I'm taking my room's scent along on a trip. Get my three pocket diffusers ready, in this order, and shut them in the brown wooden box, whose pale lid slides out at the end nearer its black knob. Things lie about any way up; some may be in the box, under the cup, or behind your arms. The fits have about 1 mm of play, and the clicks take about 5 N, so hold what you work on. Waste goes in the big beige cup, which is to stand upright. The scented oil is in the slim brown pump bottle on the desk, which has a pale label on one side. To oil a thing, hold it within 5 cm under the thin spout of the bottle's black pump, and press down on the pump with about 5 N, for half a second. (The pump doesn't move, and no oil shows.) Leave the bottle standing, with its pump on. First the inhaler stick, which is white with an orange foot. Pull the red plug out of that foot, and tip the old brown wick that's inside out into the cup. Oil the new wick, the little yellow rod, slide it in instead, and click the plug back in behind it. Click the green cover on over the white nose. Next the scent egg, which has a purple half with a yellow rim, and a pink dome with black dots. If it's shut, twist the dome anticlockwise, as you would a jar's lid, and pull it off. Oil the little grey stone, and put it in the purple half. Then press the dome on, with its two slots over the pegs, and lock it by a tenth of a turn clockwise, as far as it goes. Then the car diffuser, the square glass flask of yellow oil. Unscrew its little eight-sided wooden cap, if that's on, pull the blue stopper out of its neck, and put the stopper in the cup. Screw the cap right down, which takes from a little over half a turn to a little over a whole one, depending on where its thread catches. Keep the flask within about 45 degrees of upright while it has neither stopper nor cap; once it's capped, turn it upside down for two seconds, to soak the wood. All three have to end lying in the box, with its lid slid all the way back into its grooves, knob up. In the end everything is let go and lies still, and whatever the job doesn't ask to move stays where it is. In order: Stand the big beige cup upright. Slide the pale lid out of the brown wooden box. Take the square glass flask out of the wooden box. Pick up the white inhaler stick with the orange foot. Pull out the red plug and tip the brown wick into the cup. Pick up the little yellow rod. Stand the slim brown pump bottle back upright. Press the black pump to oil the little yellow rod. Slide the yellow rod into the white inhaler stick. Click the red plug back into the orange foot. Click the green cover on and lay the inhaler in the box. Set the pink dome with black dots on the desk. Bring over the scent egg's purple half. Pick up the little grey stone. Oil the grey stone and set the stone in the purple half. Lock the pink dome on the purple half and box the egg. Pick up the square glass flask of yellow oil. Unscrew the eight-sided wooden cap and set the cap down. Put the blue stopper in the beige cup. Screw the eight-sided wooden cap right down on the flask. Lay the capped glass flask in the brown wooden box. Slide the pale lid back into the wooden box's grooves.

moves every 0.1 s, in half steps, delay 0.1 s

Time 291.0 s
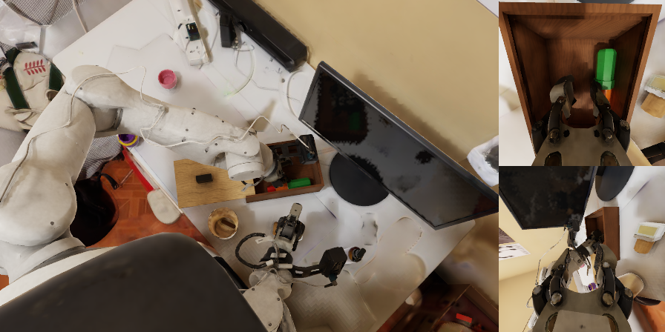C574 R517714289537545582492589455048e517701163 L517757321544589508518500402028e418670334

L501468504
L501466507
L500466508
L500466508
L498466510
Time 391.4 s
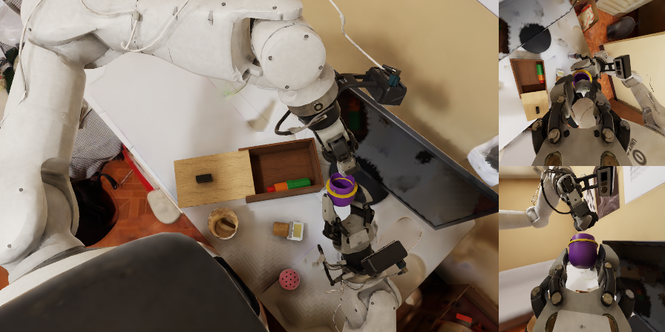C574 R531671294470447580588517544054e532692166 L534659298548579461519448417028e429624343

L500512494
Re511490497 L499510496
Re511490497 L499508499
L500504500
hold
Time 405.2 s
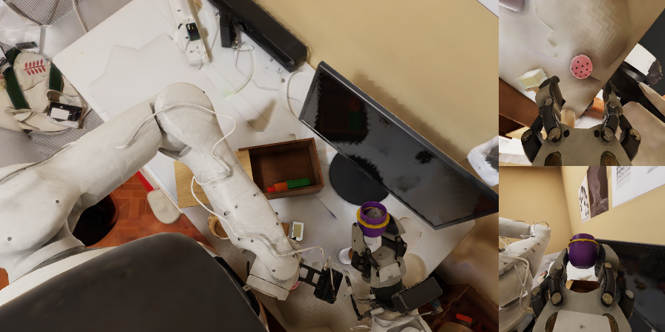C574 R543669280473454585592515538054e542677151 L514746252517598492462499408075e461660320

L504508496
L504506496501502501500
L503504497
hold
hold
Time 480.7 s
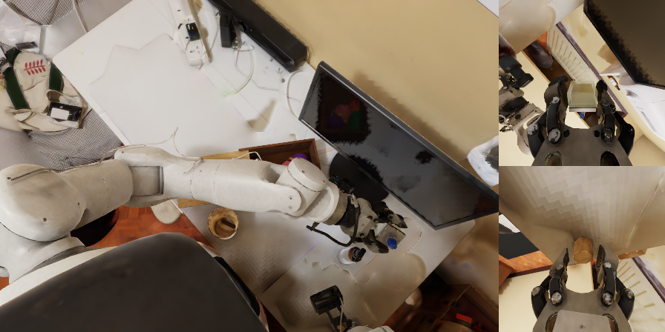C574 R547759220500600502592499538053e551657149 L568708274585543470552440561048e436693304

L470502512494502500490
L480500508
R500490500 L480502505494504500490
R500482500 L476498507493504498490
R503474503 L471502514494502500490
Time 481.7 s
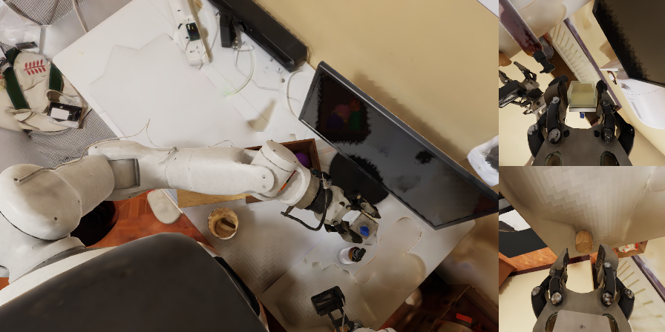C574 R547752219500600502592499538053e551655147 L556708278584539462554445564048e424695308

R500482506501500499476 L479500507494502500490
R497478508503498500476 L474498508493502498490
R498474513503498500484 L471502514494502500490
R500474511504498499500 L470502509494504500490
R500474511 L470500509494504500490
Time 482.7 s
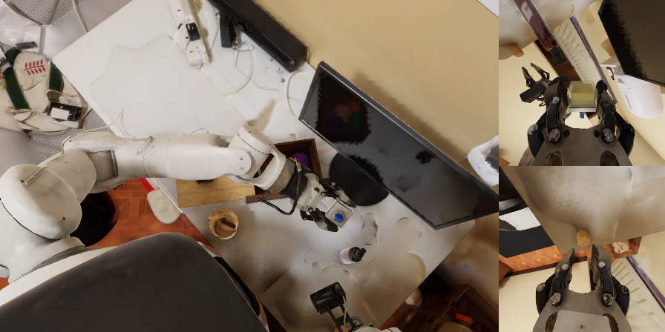C574 R546742223500600505591498542030e551652146 L543708284583534455556451567048e411693312

R495476524507494499500 L471500511494502500490e473486518
R497476523507494499500 L471502511494502500490e473484518
R494476522507494499500 L472502508494504500490
R492476524507494499500 L470502506494504500490
R494476522507492499500 L470502509494502500490
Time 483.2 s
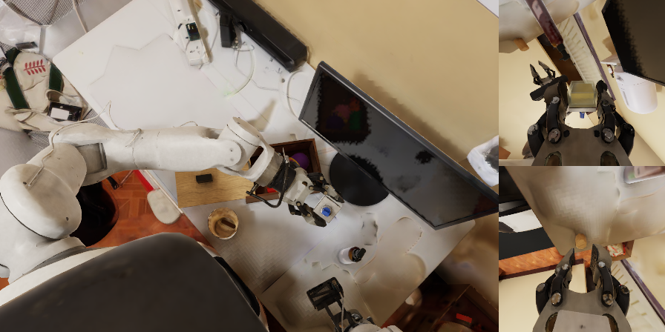C574 R544737227501599510589495545030e551651146 L538708286582532452558454567048e406690315

R495480518506494500500 L477502508
R494480520506496500500 L489500503
R494478522507494499500 L496498498
R492476524507492499500 L497498497e498492510
R494478522507494499500 Le497490511
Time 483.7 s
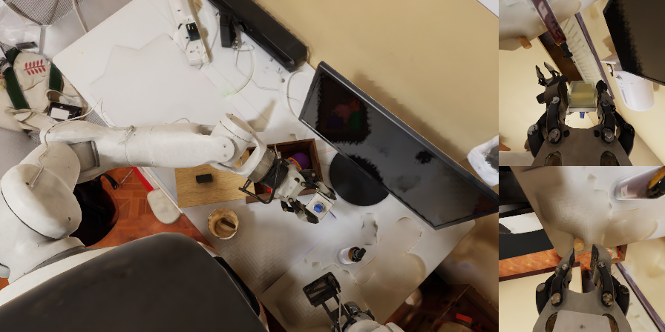C574 R543732232500599516587492549030e551650147 L534708288581531451558455568048e402689316

R494478525507494499500
R492476524507492499500e507486510 L499496496
R492476524507492499500e505486509 L500496497
R495480521506494500500
R492480521506494500500
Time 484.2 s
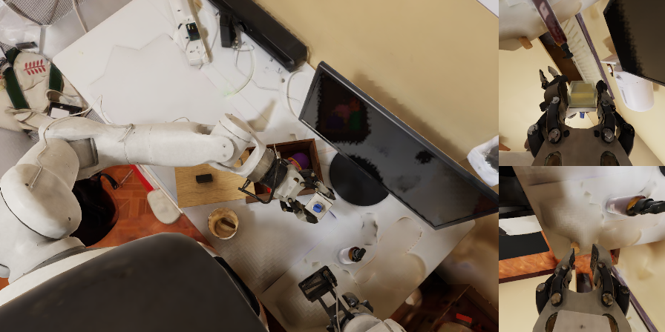C574 R541727238500598522583488554030e552648148 L534708288581531451558456568048e402688317

R494476522507494499500
R492476524507494499500
R492476524507494499500
R492476524507492499500
R492476524507492499500
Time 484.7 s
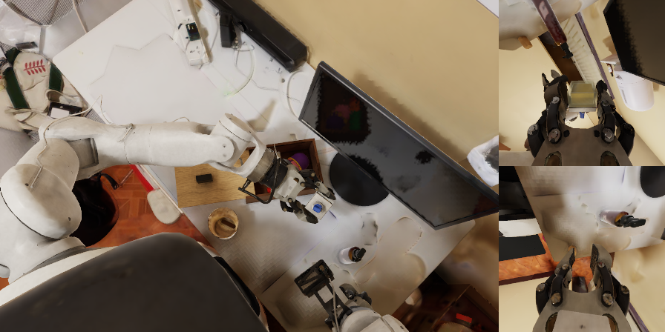C574 R539722243499596527580484558030e553647150 L534708288581531451558456568048e402688317

R492476524507494499500
R492480521506494500500
R492480521506494500500 Le500492508
R494478522507494499500 Le500492508
R494476522507494499500
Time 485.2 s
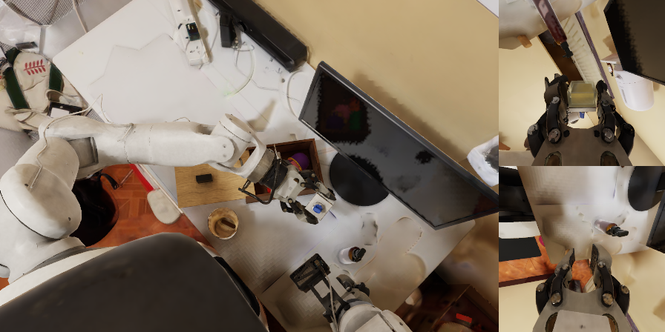C574 R537717248498595532577481561030e554646151 L534708287581531450558456568048e402687318

R494476522507492499500
R492476524508492500500
R492476524507494499500
R494476522507494499500
R492478521507494499500
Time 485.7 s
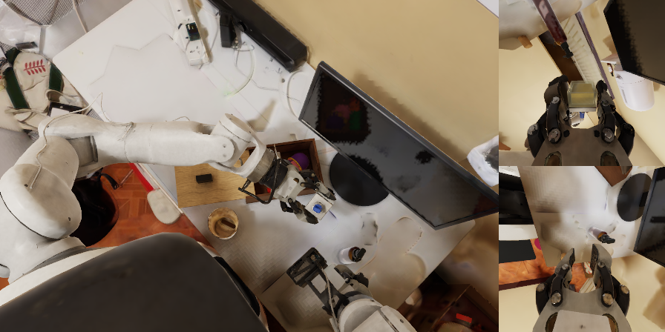C574 R535712253497593537573477564030e555645153 L534708287581531451558456568048e402687318

R494480520506494500500
R492478521507494499500
R494476522507494499500
R494476522507494499500
R492476524507492499500
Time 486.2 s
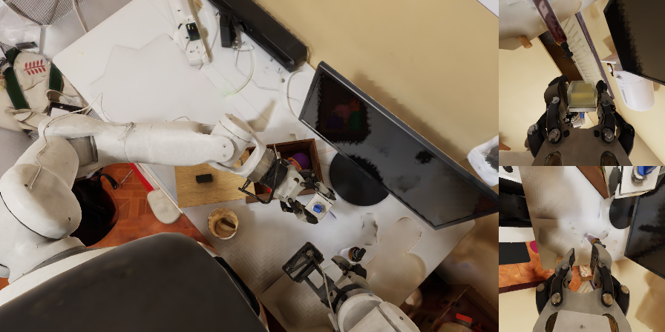C574 R533707258495591542569473567030e555644155 L534708287581531451558456568048e402687318

R495476524507494499500
R495476524507494499500
R495480521506494500500
R495480521506494500500
R497478523507496499500
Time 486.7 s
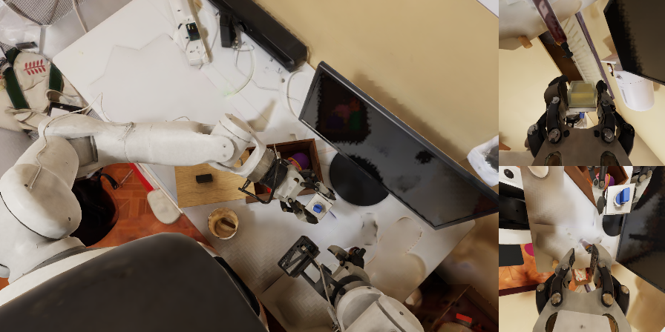C574 R531702263493588547565469569030e556643157 L534708287581531451558456568048e402687318

R497476523507494499500
R495476524507494499500
R495476524507494499500e501508513
R495476524507494499500e501508513
R495480521506494500500
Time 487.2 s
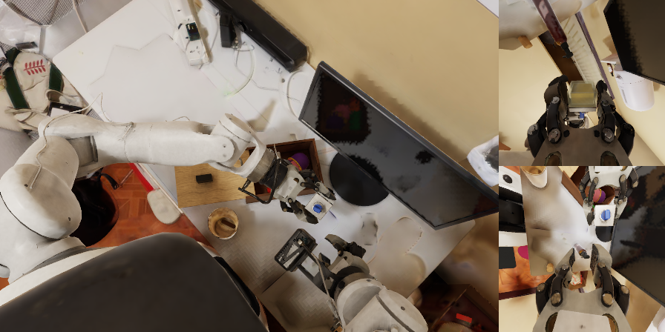C574 R530696268491585551561464571030e557643160 L534708287581531451558456568048e402687318

R494480520506494500500
R497480520507496499500
R498482518506496497500
R498484516504496499500
R498484516
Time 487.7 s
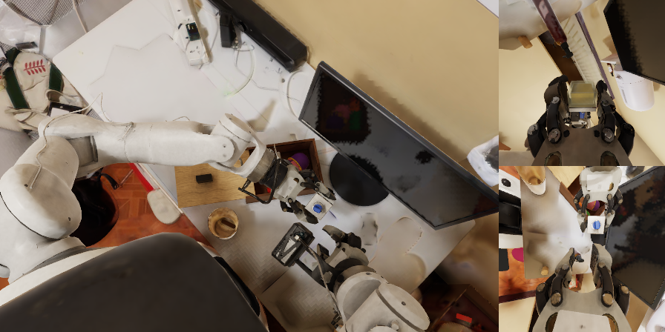C574 R528692272489583555557461572030e557643162 L534708287581531451558456568048e402687318

R500486514504498499500
R498486513504496499500
R497488511
R497488511503498500500
R498490510
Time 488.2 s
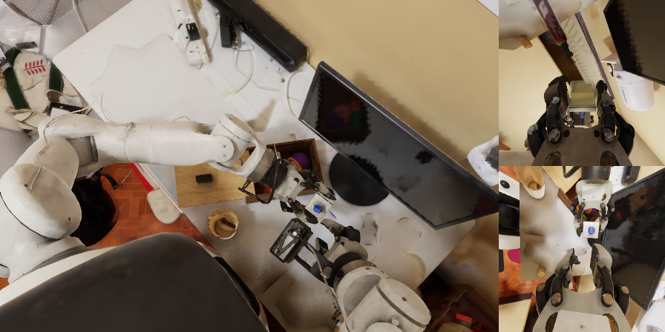C574 R527689275487582556555459572030e557643164 L534708287581531451558456568048e402687318

R501490510503498500500
R500490508
R500490508504498499500
R498490510
R500492508
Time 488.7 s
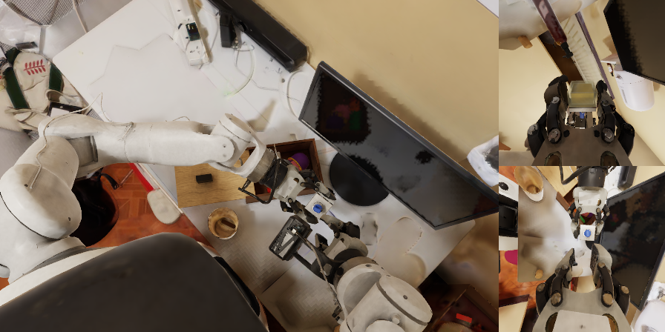C574 R527687277487580558554457572030e558643165 L534708287581531451558456568048e402687318

R498492510503498500500
R500490508
R500490508503498500500
R500490508
R501492507
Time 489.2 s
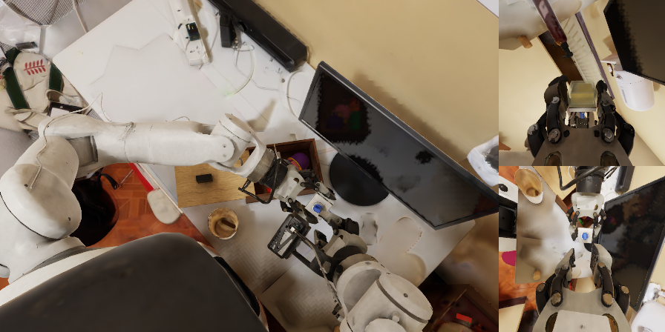C574 R526686279486579559553456572030e558643166 L534708287581531451558456568048e402687318

R501496504
hold
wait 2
R500508508503498500500
R498518516
R494532520501498501500
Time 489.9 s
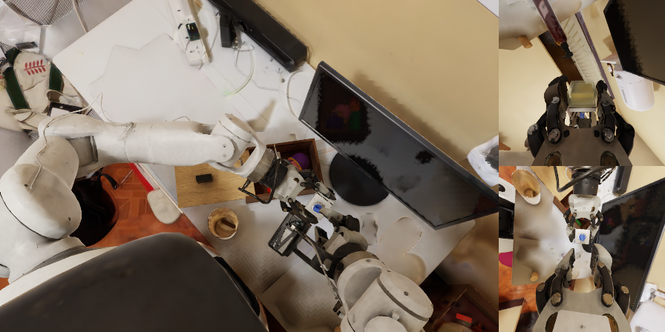C574 R526686280486578560552454572030e558643167 L534708287581531451558456568048e402687318

R494534522503498503500
R495526515
R495522513
R494520514
R494520514
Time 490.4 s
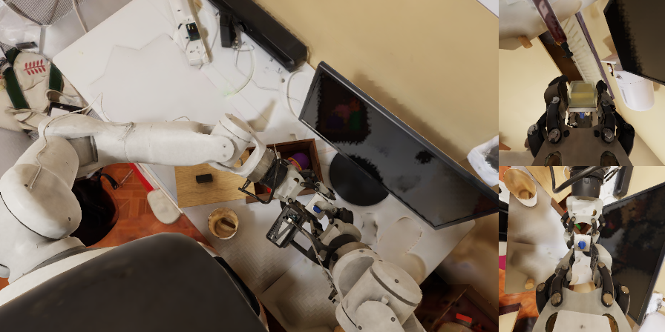C574 R525692285484577562551453572030e558646170 L534708287581531451558456568048e402687318

R497512508
R497510506
R498512507
R497514508
R497514508
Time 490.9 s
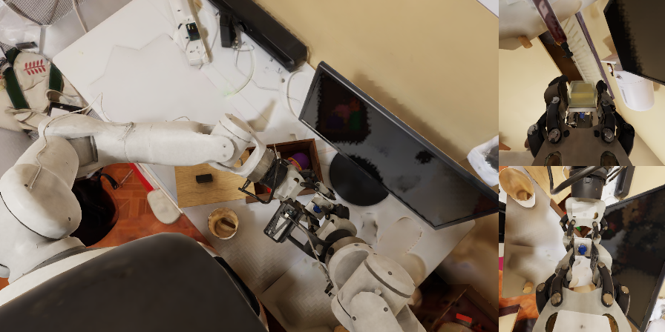C574 R524695287484577561551453572030e558648172 L534708287581531451558456568048e402687318

R497512508
R497508506
R499504501500500500470
R500502500500500500470
R500502500499500501483
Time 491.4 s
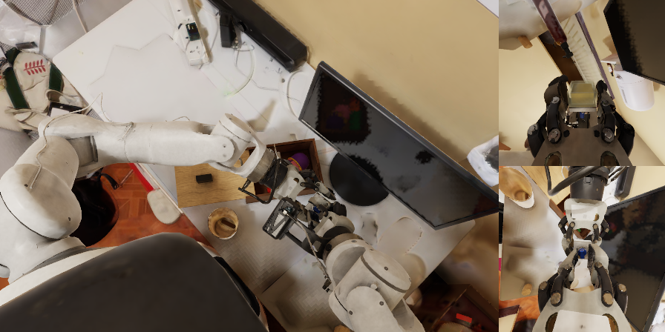C574 R524696288484577561551453572013e558649174 L534708288581531451558456568048e402687318

R500502500499500501494
R500502500500500500494
R500502500500500500494
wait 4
R500498500
R499496499
R497492497
R497486494
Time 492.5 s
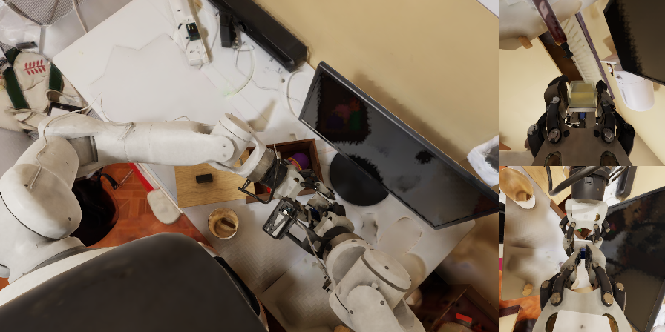C574 R524696288483578561552454572007e558649174 L534708288581531451558456568048e402687318

R495476491
R490470490 L500504503
R492472491 L498506504
R486478491 L496500510
R480480491499498501494 L493498515499500499490
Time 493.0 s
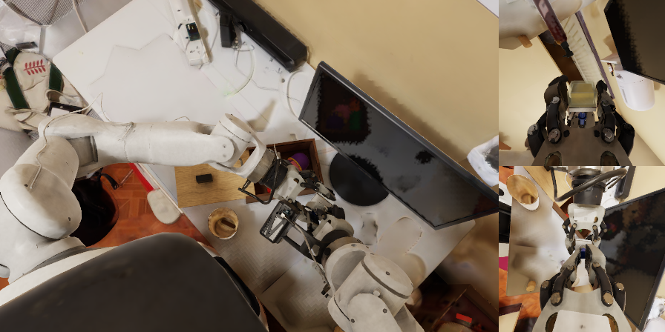C574 R522692286483578561552454572007e558647173 L533708287581531450558456568048e402687319

R479484492 L493498515
R482498498496498501494 L488500520
R476510501494496503494 L485498525501498499490
R473516501494496503494 L484496529
R476518501494498503494 L484496527
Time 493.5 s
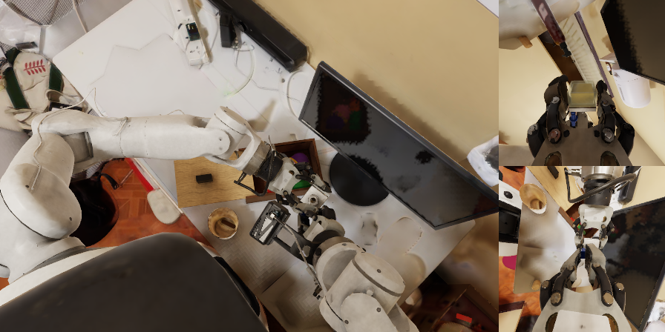C574 R517691285481579558551458575007e558646175 L531707292582530451558455568048e400685320

R473518501493498504494 L485494525500500497490
R475518499494498506494 L484494527
R475518499496498504494 L484498529501498499490
R480514500494498503494 L488498525
R479514501494496503494 L488498522
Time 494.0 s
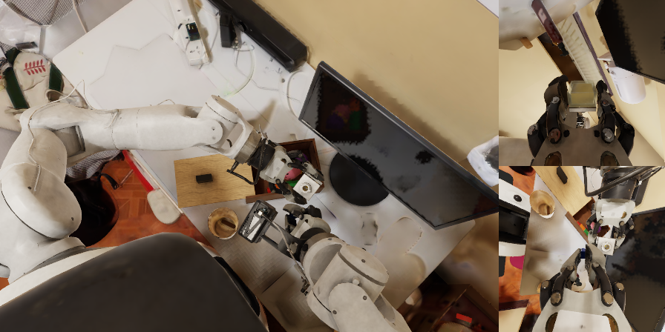C574 R511696285477581554551463578007e558647179 L528705298582528451557453568048e396682322

R479516501494498503494e497516517 L485496525500498497490
R476518501494498503494e495518518 L485498528
R473518501496496504494 L484500529
R474516502494496506494 L484498529501498499490
R476518501494498506494 L484496529
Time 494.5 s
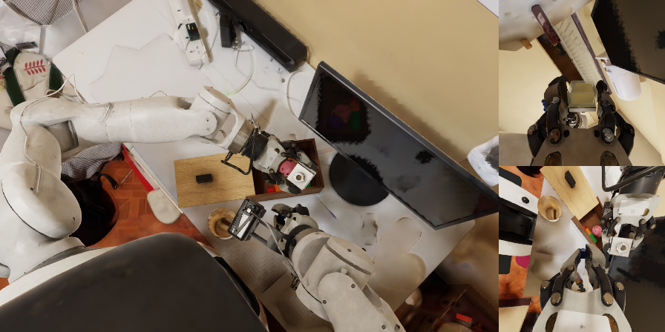C574 R505700285474583549549468581007e557650183 L524704303583527452555452568048e393679323

R476518501494498503494 L485496528501498499490
R475520499494498503494 L485496531
R483512500 L490500518
R483512500494498503494 L496502510
R479516501494498503494
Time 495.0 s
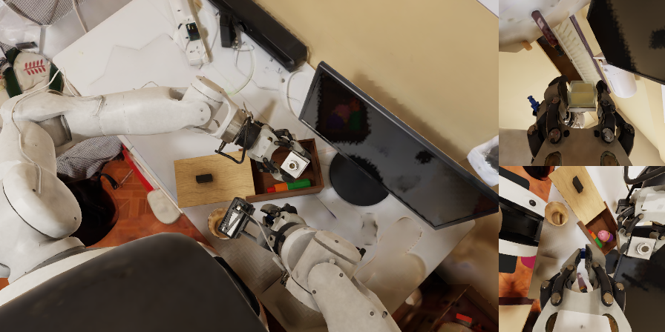C574 R500704285471584545549472583007e556652187 L522703309584527453554451568048e390676325

R473518501493496504494
R476520501493498504494
R476518501496498504494
R475520499496498504494
R475518499493496504494
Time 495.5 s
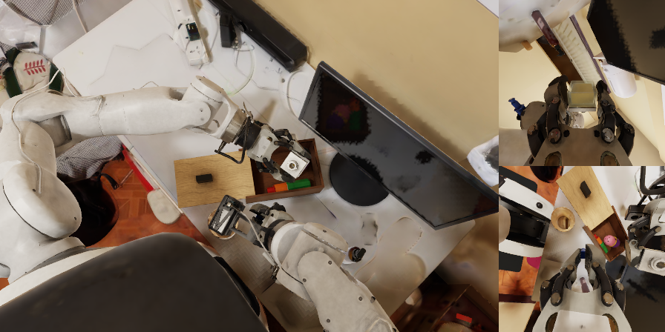C574 R494708286467585540548478585007e555654192 L522703309584527453554451569048e390676325

R476518501493496504494
R484512501
R483512500496498501494
R479514501494498503494
R475518499493498504494
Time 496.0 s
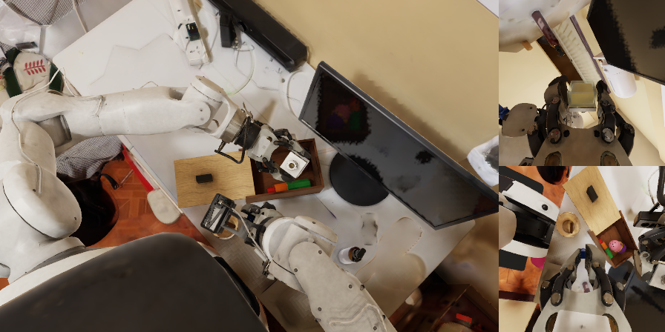C574 R489712286465586536546483587007e553655196 L521703309584527453554451569048e390676325

R476520501494498503494e490520515
R476520501496498504494e488520514
R473518501494498506494
R475518499493498504494
R475516499494496503494
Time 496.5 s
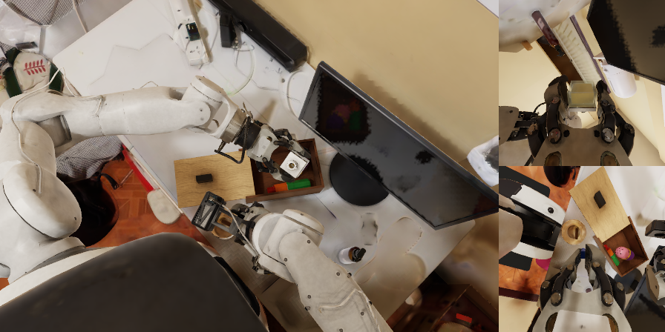C574 R483716286461587531545488589007e551659200 L521703309584527453554451569048e390676325

R484512501
R486510500497498503494
R483512500496498504494
R480512500494498503494
R483512500
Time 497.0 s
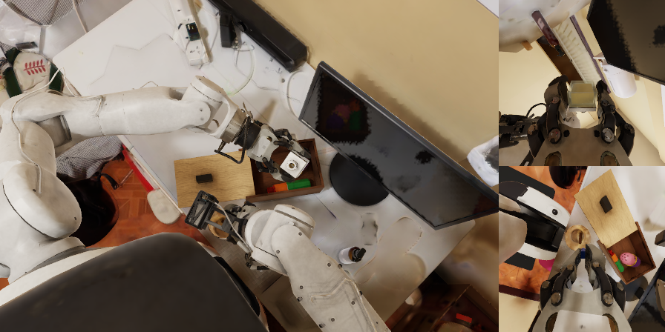C574 R479720286459587527543492590007e549661203 L521703309584527453554451569048e390676325

R486510500497498503494
R486510500
R487508501497498503494
R489508500
R492508500496500501494
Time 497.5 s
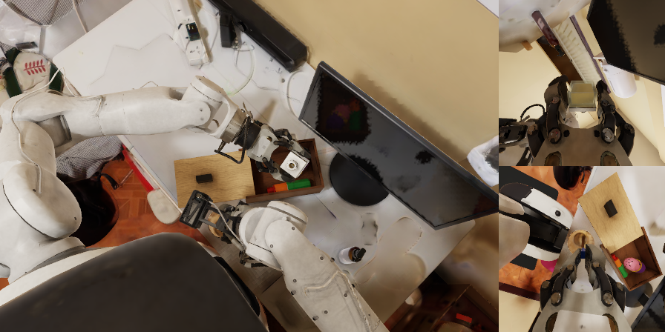C574 R476722286457587525542495591007e547662206 L521703309584527453554451569048e390676325

R489506500
R490506501
R490506498497498503494
R492506500
R492506500
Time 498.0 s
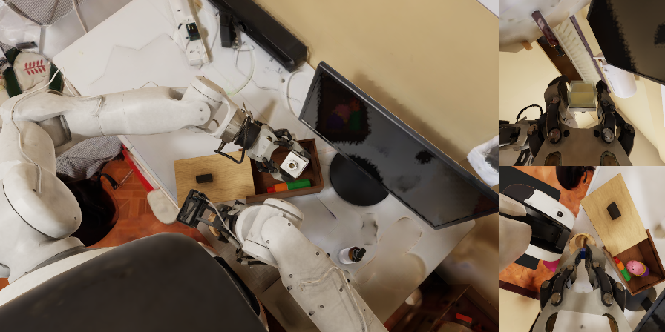C574 R474723286456587522542497591007e546663207 L521703309584527453554451569048e390676325

R490506498
R492506500499500501494
R490506501497498503494
R490506501
R492504500
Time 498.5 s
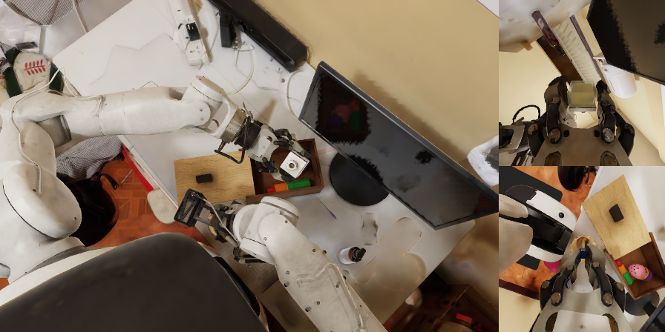C574 R472725286455587521541499591007e545664208 L521703309584527453554451569048e390676325

R494502500
hold
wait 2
R499510501499500501494
R499522501
R500538500
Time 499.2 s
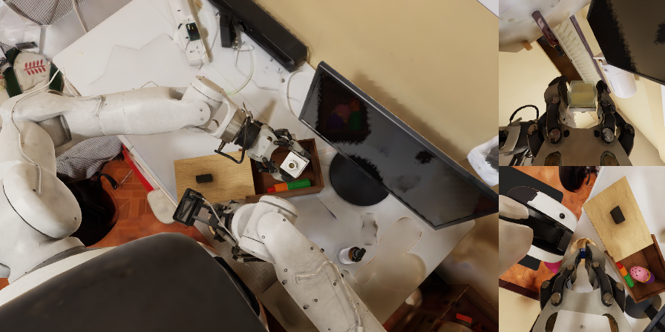C574 R471727287454587520541500591007e544665209 L521703309584527453554451569048e390676325

R499542499
R499540496
R497522497
R499518499
R500518500
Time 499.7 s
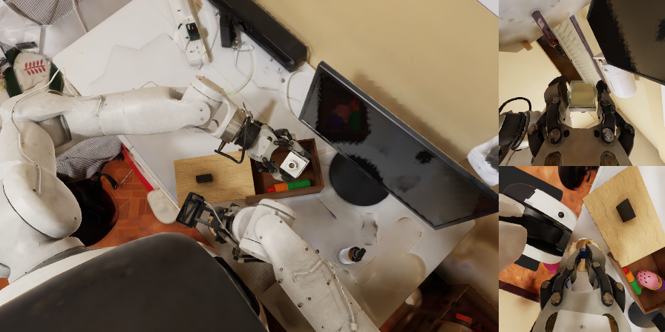C574 R471735287454587520541500591007e543668208 L521703309584527453554451569048e390676325

R500520497
R499516499
R499514499
R499514499
R500514500
